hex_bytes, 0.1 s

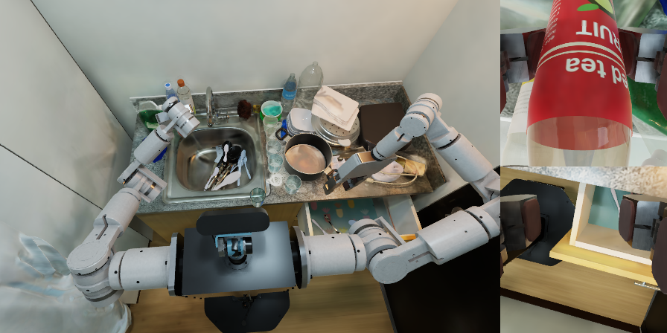R 354 1018 425, -18 98 0, 96 17 22, 80. L -362 1109 827, -17 87 47, -94 0 -35, 60. Camera 1571, 0 89 46, 100 0 0

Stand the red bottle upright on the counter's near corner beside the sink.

80080080080080080034986386578979280573F6A3
